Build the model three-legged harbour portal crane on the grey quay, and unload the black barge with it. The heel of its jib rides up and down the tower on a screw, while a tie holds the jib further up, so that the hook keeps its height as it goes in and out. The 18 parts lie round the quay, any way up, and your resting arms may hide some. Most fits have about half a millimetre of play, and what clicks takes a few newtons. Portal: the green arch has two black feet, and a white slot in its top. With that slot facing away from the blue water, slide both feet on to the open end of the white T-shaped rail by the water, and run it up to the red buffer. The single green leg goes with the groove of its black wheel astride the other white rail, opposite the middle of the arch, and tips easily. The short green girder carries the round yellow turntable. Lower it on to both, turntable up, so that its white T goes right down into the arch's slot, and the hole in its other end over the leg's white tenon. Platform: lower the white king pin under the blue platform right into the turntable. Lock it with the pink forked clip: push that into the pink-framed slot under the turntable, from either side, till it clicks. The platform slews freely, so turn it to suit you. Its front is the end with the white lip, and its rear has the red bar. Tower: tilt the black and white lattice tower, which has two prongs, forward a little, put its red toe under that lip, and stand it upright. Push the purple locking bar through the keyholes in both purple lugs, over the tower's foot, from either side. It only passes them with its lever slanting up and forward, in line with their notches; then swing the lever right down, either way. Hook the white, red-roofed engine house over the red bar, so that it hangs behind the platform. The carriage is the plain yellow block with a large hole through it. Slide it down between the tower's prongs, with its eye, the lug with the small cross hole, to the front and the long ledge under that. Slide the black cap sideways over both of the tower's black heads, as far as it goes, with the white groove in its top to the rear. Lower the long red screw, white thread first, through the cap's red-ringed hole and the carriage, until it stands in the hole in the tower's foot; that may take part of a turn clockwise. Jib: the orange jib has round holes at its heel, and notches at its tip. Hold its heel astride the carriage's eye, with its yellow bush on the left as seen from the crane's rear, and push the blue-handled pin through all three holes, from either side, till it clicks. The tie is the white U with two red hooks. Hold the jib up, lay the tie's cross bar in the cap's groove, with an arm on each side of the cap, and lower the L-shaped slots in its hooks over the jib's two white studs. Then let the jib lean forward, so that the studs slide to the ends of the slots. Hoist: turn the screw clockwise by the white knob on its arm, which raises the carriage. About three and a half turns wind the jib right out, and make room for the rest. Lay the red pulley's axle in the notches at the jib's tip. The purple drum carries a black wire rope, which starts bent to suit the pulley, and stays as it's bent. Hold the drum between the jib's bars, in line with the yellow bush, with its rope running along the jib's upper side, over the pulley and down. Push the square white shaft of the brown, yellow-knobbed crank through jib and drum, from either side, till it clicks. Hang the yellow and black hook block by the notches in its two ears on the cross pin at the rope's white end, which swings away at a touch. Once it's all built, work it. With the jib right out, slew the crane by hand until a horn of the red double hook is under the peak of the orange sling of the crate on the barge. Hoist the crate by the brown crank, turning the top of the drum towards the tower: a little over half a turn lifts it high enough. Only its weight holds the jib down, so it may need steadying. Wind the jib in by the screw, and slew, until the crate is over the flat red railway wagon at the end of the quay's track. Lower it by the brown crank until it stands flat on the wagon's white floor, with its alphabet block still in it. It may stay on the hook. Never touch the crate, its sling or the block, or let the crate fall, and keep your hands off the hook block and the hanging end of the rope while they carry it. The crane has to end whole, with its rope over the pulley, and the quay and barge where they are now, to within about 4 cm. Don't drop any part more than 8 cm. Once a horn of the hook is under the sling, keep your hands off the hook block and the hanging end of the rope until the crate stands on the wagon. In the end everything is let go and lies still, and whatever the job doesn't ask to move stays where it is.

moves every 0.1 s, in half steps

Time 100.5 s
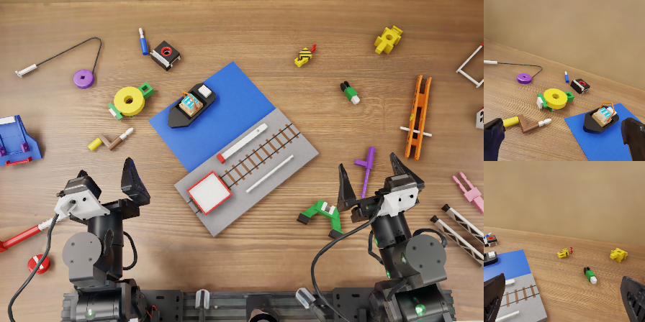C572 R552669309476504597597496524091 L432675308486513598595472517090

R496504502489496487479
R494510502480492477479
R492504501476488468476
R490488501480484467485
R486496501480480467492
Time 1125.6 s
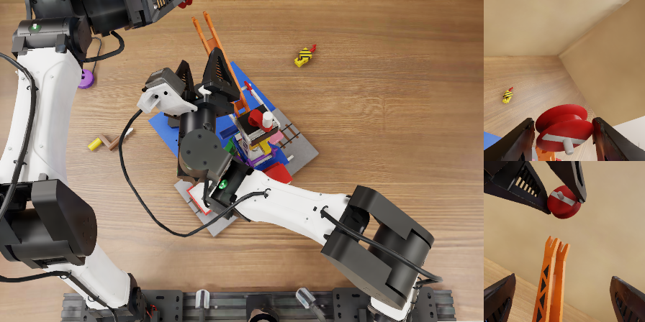C572 R479641344501491600576435494074 L472631367589520541540423451043

L528524506506518498490
L528524506506516498490
L526520504506516498490
L522518504506514498490
L516516503504512498490
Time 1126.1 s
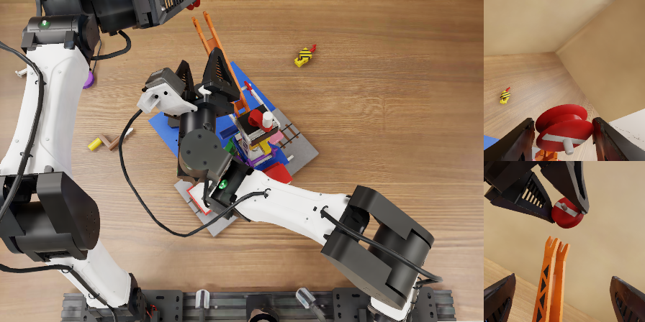C572 R479641344501491600576435494074 L475633367591520537538424447043

L514516503502510498490
L512514503502508498490
L512514503502508498490
L512516503500508498490
L510514505500508498490
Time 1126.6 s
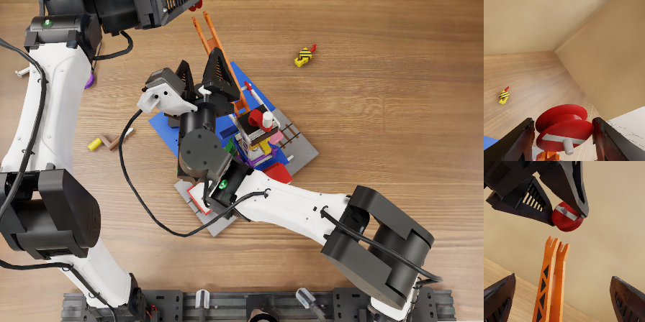C572 R479641344501491600576435494074 L476634368592520535537424446043

L506508502
hold
L502494498
L502496498
hold
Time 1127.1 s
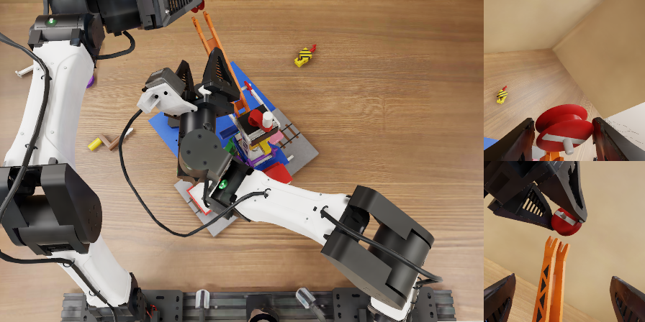C572 R479641344501491600576435494074 L476635368592519533535424445043

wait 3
L496498500504502494490
L494498500509506489490
L496510494503510482490
L497524488491514479490
L499526484485516479490
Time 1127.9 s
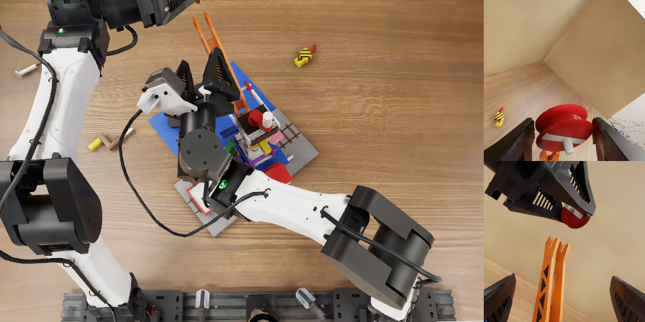C572 R479641344501491600576435494074 L478630369595506530526436428043

L497526486483516479490
L495536490475510484490
L490548497461504489490
L490546503464500493490
L487536507476496496490
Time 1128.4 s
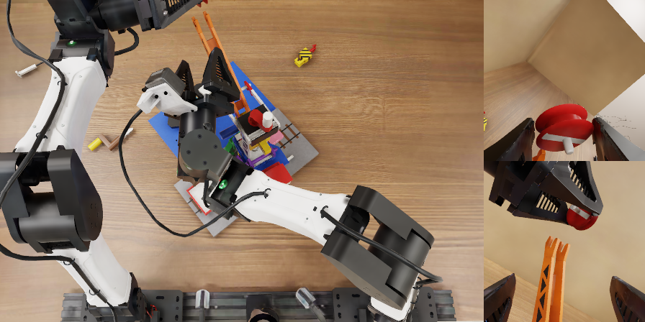C572 R479641344501491600576435494074 L479630366597500522516433427043

L487534507480496497490
L487534509482496499490
L489528509488496499490
L491518507494496500490
L496510504
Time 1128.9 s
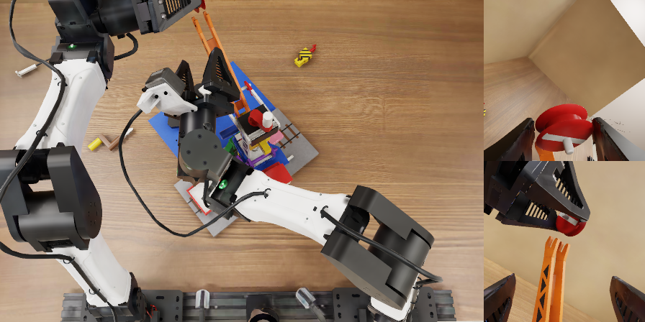C572 R479641344501491600576435494074 L477634367597501523516427433043

L498504502
hold
hold
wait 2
L502502500
L506508496
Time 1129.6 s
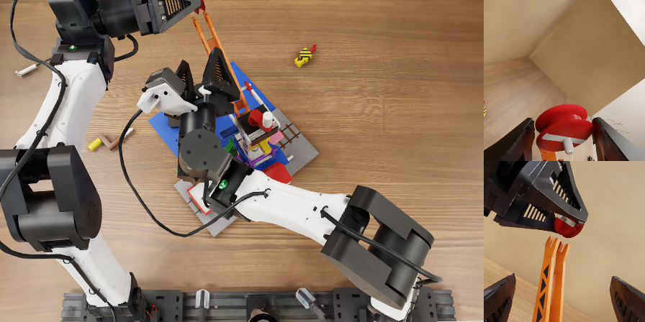C572 R479641344501491600576435494074 L477635367597501524517427433043

L506508496
L506504496
L506496496
L506494496
L506494496
L506494496
L506494496
L504494498
L502494498
L502494498
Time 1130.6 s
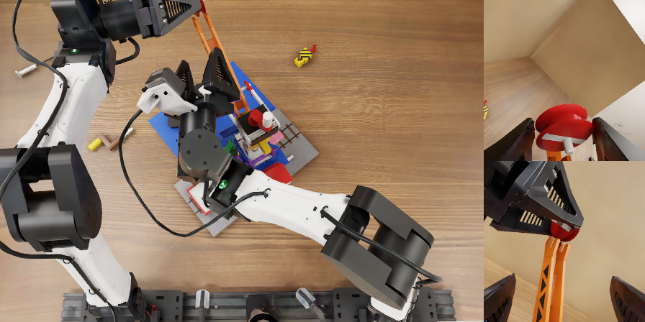C572 R479641344501491600576435494074 L477636367597501524517427434043

L502494498
L502494498
L502494498
L502494498
L502494498
L502494498
L502494498
L502494494500504500490
L503492492500506502490
L503490490500506502490
L501482490508506501490
L501474490512506501490
L501476490508506501490
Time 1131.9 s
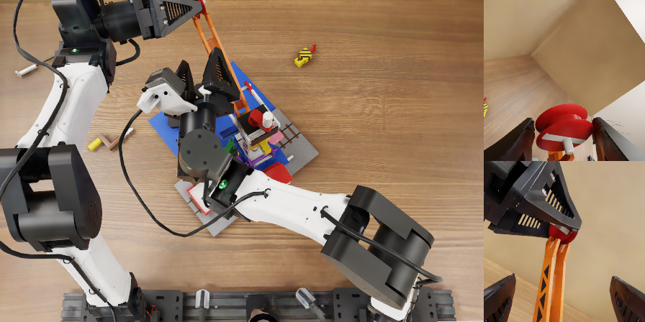C572 R479641344501491600576435494074 L477638367597501524517426435043

L501480490504506500490
L501480492506506500490
L501480492506506500490
L501480492506506500490
L500482494504504500490
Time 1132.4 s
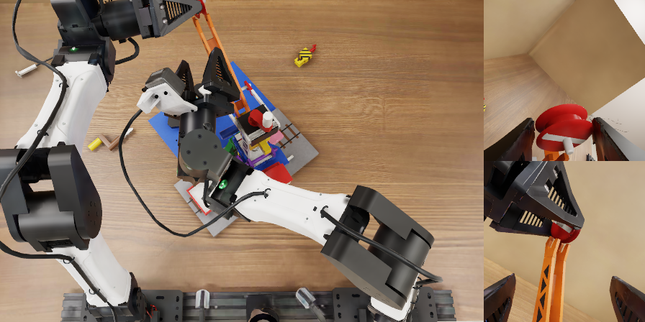C572 R479641344501491600576435494074 L478636366597501522516426434043

L500488496
L500492496
L500494498
L500496498
L500496498
L500496498
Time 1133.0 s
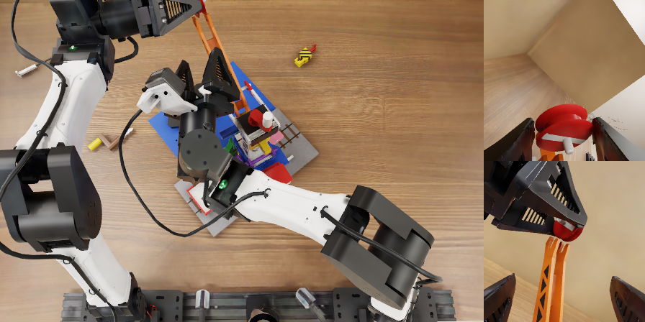C572 R479641344501491600576435494074 L478635366598501521515427433043

hold
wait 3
L498502504
L496504506
L495504508
L493504512
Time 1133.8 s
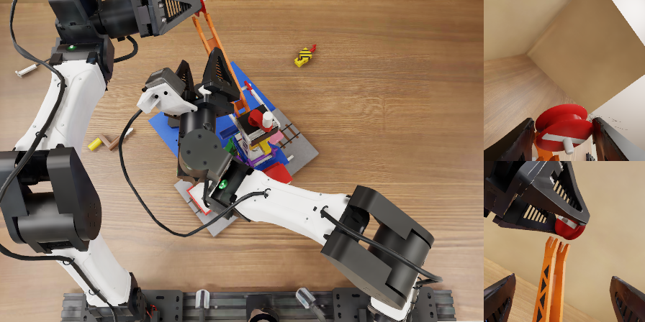C572 R479641344501491600576435494074 L478634366598501521515428433043

L493506510
L493512510
L495516508
L495516508
L495516508
L495516508
L497516508
L499516508
L499514508
L499514508
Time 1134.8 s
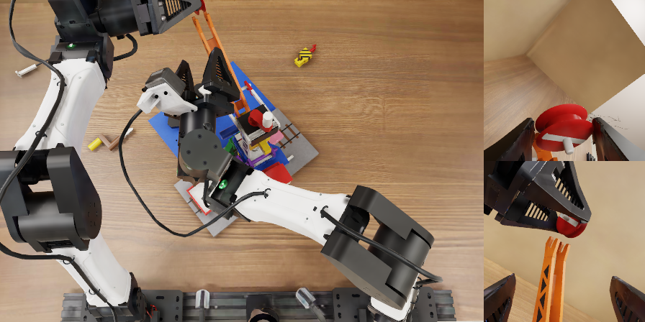C572 R479641344501491600576435494074 L478634366598501521515428433043

L498512506
L500506504
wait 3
L500502500
L498504498
L500506498
L502508496498500502490
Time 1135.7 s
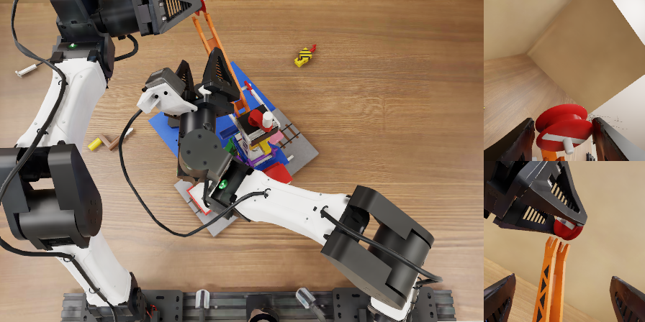C572 R479641344501491600576435494074 L478636366598501521515427434043

L504512494
L506508494
L504504494
L504506494
L504508494
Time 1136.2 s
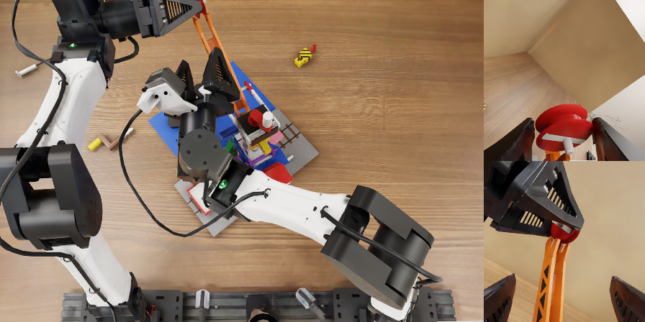C572 R479641344501491600576435494074 L478637366598502521516427434043

L502510494
L502510494
L502512494
L502512494
L502512494
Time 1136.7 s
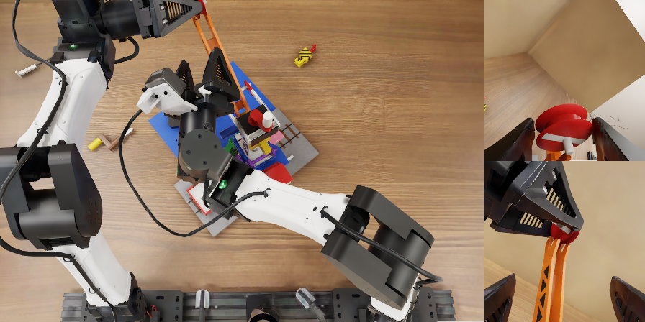C572 R479641344501491600576435494074 L478637366598502521516427434043

L502508494
L502502494
L502496496
L502492496
L502490496
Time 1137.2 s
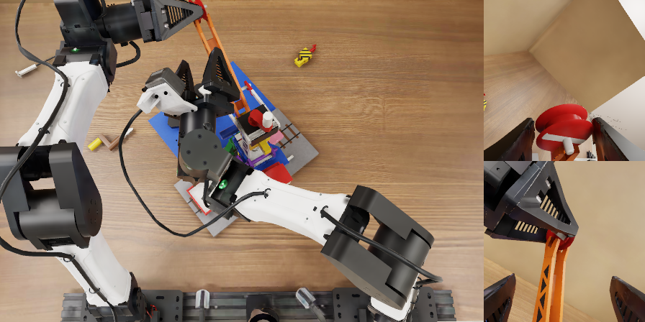C572 R479641344501491600576435494074 L478639366598502521516426435043

L502490496
L502490496
L502490496
L502490496
L500494498
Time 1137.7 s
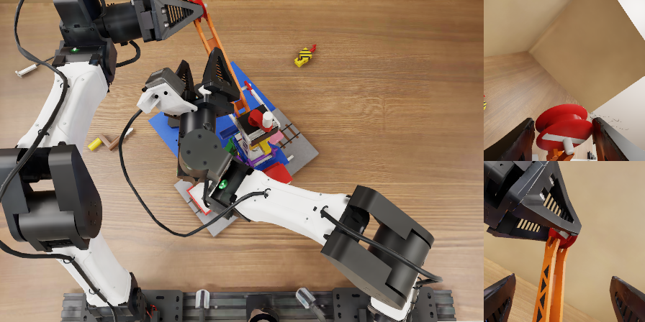C572 R479641344501491600576435494074 L478638366598502522516426434043

hold
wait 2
L502506498500502500490
L504510494
L504512494
L504516494
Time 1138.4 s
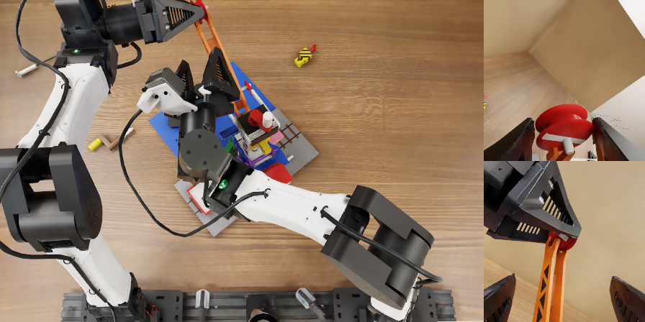C572 R479641344501491600576435494074 L478639365598502521516427434043

L502514496
L502516494
L504516494
L504514496
L502508496
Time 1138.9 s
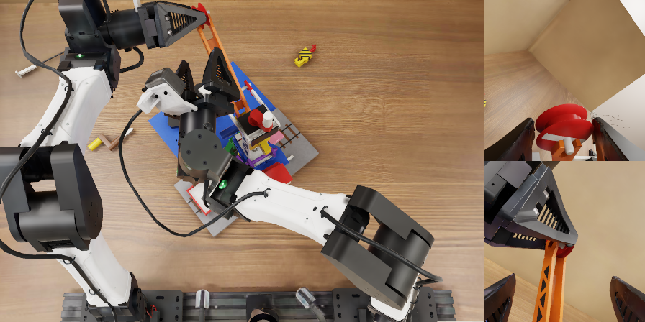C572 R479641344501491600576435494074 L479641365598502521516427434043

L500504498
L500504498
hold
hold
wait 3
L500504498
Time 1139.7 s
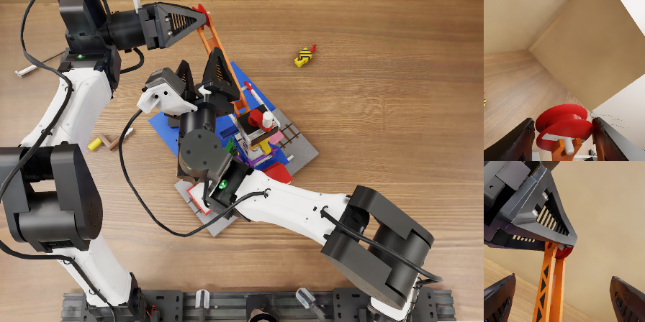C572 R479641344501491600576435494074 L479642364598502521516427434043

L502508496500500498490
L502510496
L502514496
L502510498494500500490
L502504498
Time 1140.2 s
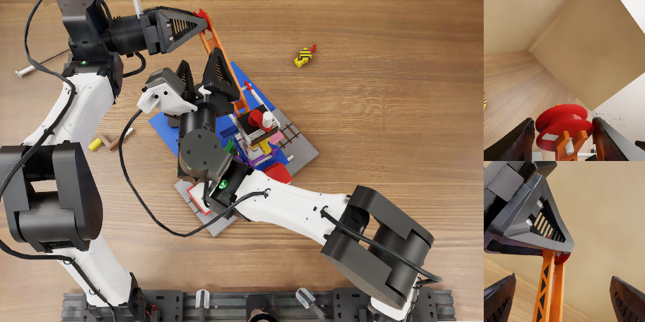C572 R479641344501491600576435494074 L479644363598501521515428432043

hold
hold
hold
L500500500498500500514
L498498502502500500514
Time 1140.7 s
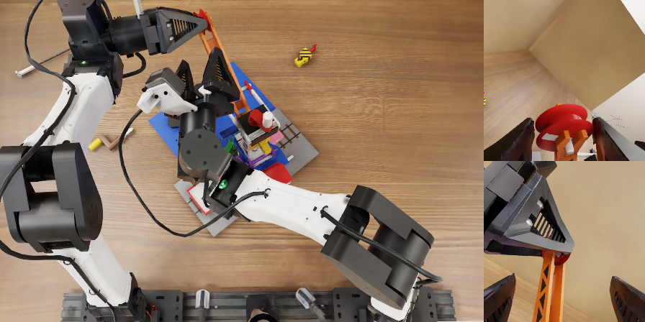C572 R479641344501491600576435494074 L479644363598501521515427433049

L498498502502500500512
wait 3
L486500499
L474500496
L462500493
L453500489
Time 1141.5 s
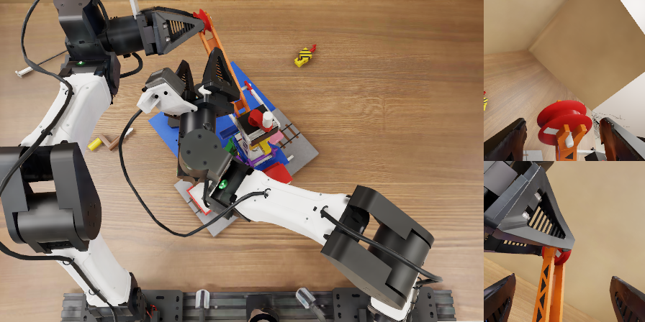C572 R479641344501491600576435494074 L477643363598501521516428432055

L455500489
L463500485
L471502486
L473504488
L473504488
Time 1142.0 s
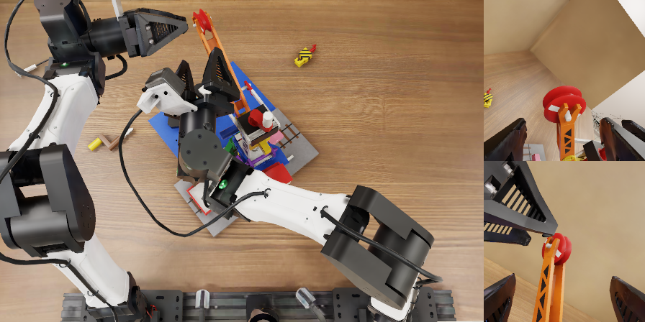C572 R479641344501491600576435494074 L471643362598501521516428432055

L475504490
L475502488
L477500490
L483500491
L486498493
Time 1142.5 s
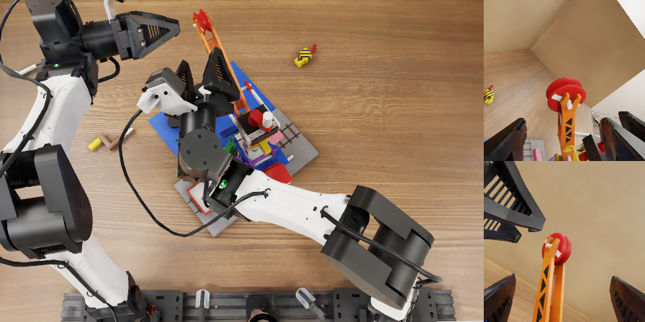C572 R479641344501491600576435494074 L468644361598501521515428433055

L490498493
L490496495
L490496495
L490496495
L492494497
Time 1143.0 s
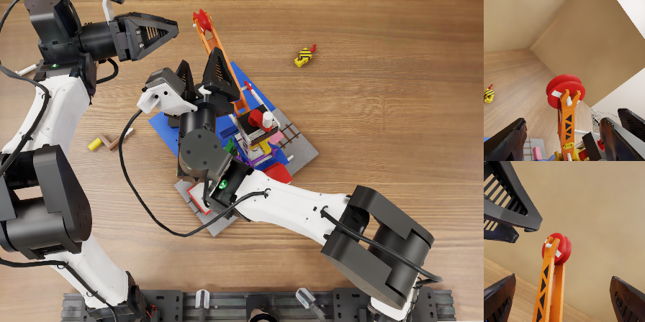C572 R479641344501491600576435494074 L467644361598501521515428432055

L496496498
L498496500
L498496500
L500496502
L500496502
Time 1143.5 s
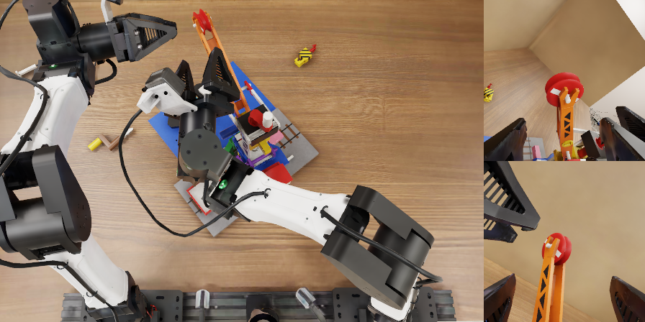C572 R479641344501491600576435494074 L467644360598501520515428432055

L500496502
L500496502
L500496502
L500496502
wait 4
L482510523504490502500
L465518548510480505500
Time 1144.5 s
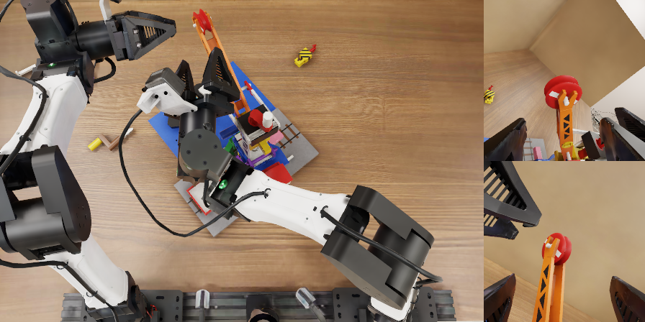C572 R479641344501491600576435494074 L466643361598501521516430431055

L449530569512472507500
L457540563508476505500
L455562567504476506500
L449572569501474508500
L439574576507470513500
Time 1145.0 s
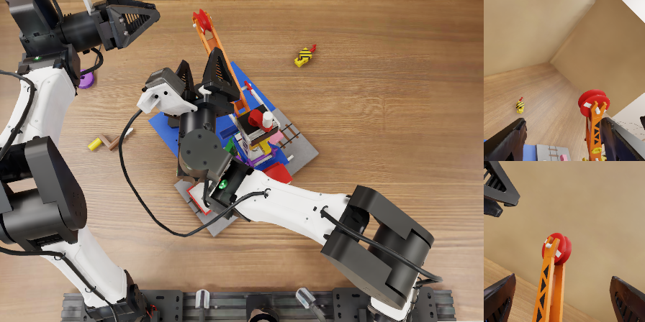C572 R479641344501491600576435494074 L456645370593503535529436429055

L452564561507476511500
L452568557507478515500
L448576556505478516500
L435582564511474521500
L448574552509480517500
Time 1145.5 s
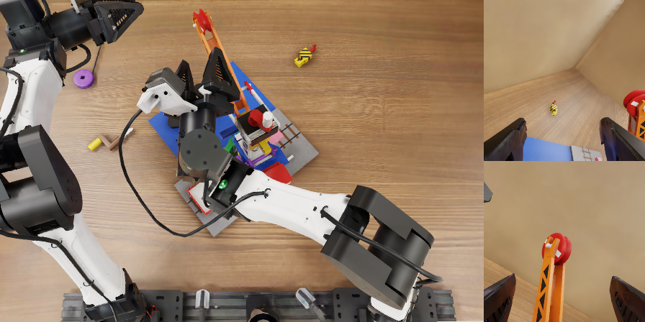C572 R479641344501491600576435494074 L446651379587509548545445430055

L449580547505482518505
L445586544503482520505
L433592547506480526500
L445582538505482520500
L445586534504484522500
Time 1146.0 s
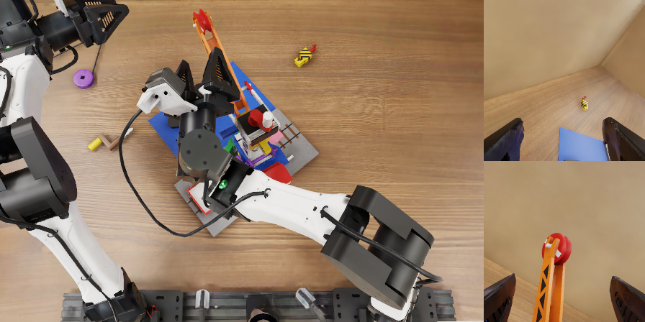C572 R479641344501491600576435494074 L435659385580517558558454433060

L444592530500486524500
L434602531500486528500
L446592526500488524500
L444594520500490526500
L445596516496492528500
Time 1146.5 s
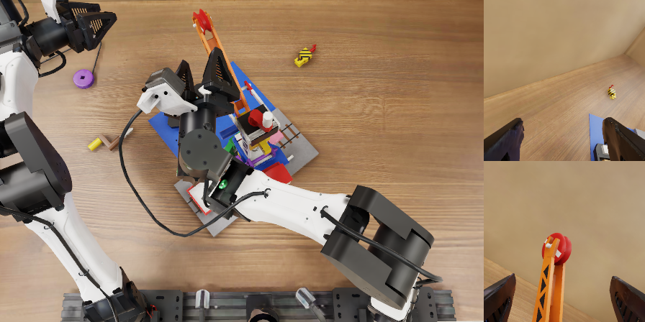C572 R479641344501491600576435494074 L425668388572527564569463438060

L433606515498492532500
L447594512498494526500
L448598504496496528500
L448600498494498530500
L438608498494500534500
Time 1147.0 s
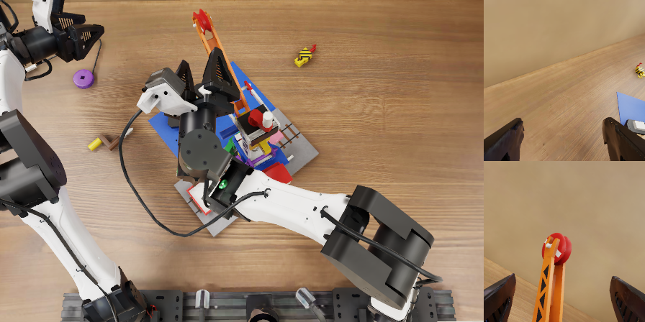C572 R479641344501491600576435494074 L414678387564540565576475440060

L450596498494500526500
L450600492494504526500
L451602483490506527500
L443610478490508531500
L457596485492506524500
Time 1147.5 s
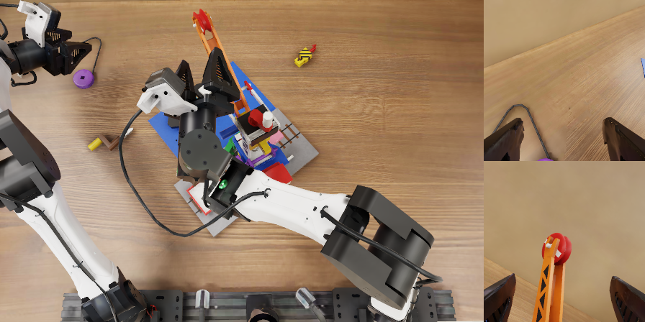C572 R479641344501491600576435494074 L404689384557553563579487439060

L457596479492510526500
L462598469488512523500
L458600465488514525500
L464594471489512519500
L470588472489512517500
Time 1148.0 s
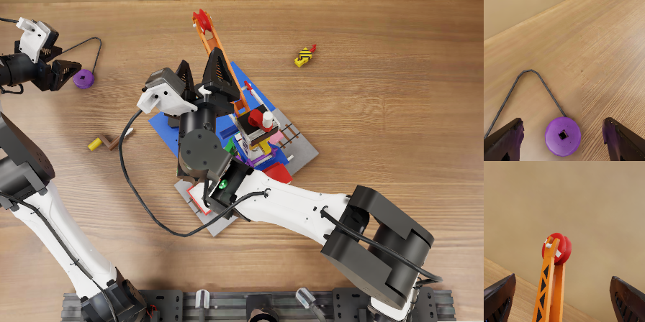C572 R479641344501491600576435494074 L396698378552563557576496435060

L480580473489514513500
L484576473489512511500
L484572477491510509500
L488570477490508505500
L491568479488508503500
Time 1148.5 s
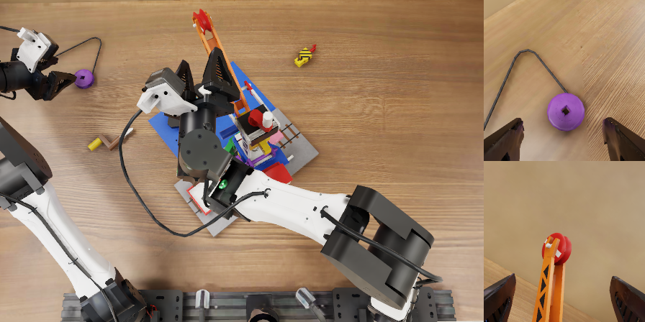C572 R479641344501491600576435494074 L393702374550569552572501430060

L493566481488508501500
L493566483490506501500
L493564483490506501500
L495564482488504499500
L499562486488502497500
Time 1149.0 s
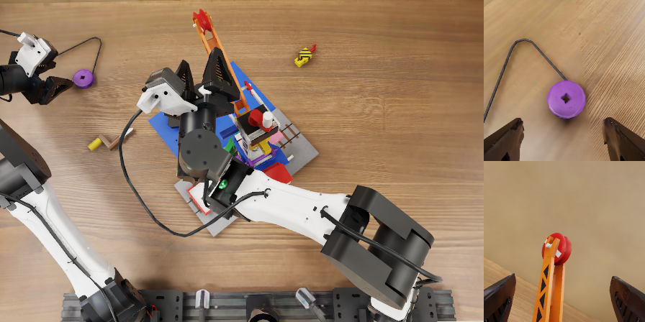C572 R479641344501491600576435494074 L391704372549571550569503427060

L503558488490502495500
L505554490490500495500
L505554490490500493500
L507554488488500493500
L507554488488500493500
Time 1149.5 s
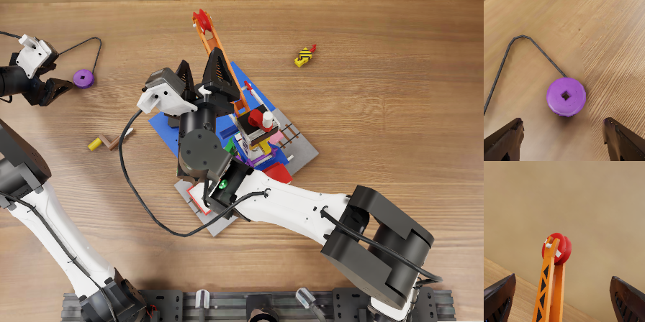C572 R479641344501491600576435494074 L390706372549572549568503427060

L507548490490500493500
L505532492492500495500
L504516494
L500506498
hold
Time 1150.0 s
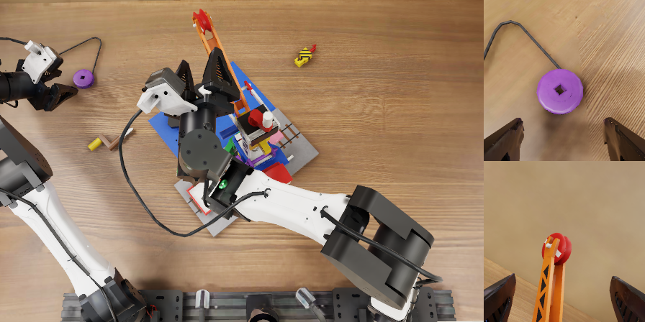C572 R479641344501491600576435494074 L391711371551573546568499427060

hold
hold
hold
hold
L509506515502498500500
L516514525
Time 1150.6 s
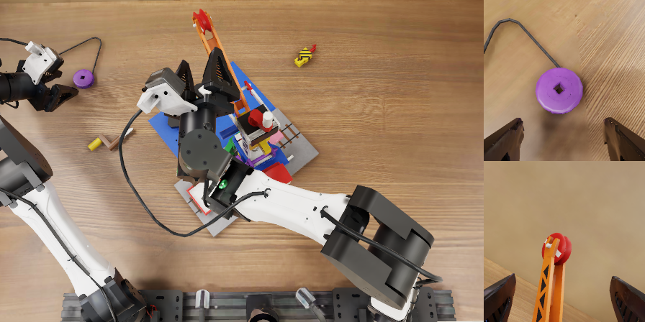C572 R479641344501491600576435494074 L391711371550573547568500427060

L519514521
L525522518496496498500
L529526520
L527522514496496496500
L527520510496498496500
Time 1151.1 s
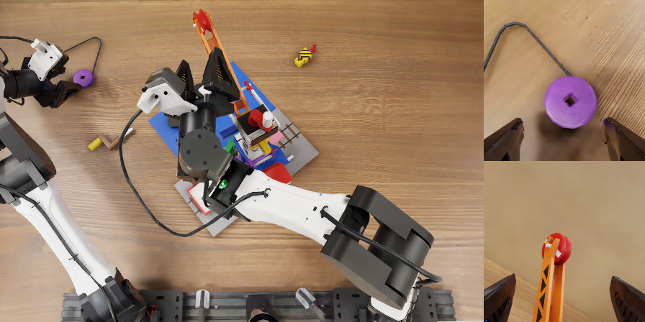C572 R479641344501491600576435494074 L392714375549572549570501428060

L524520508494498496500
L522516506
L523518510
L523518512
L521518510
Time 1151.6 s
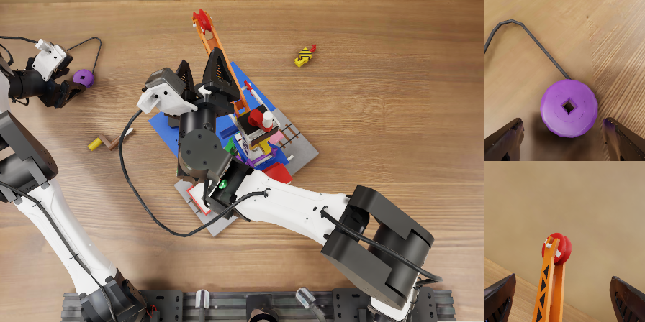C572 R479641344501491600576435494074 L393716376549573548570500429060

L521518510
L523518512
L521516510
L522514506
L518514503
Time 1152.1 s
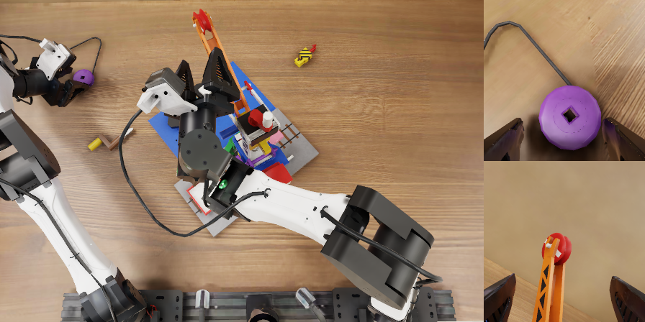C572 R479641344501491600576435494074 L394717377549573548570500429060

L516512501
L516512501
L516512501
L514508501
L510504503
